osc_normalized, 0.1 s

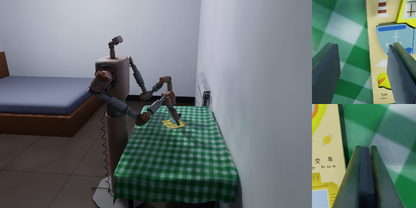R 518 -6 44, 41 14 -90, 37 -93 3, 0. L 450 197 79, 9 -10 -99, 40 -91 13, 31. Camera 513 -1776 863, -10 93 -34, 99 10 0

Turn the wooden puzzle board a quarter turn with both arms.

[0.000, 0.000, 0.000, 0.000, 0.000, 0.000, 1.00, -0.014, -0.013, -0.024, 0.015, 0.019, 0.028, 0.44]
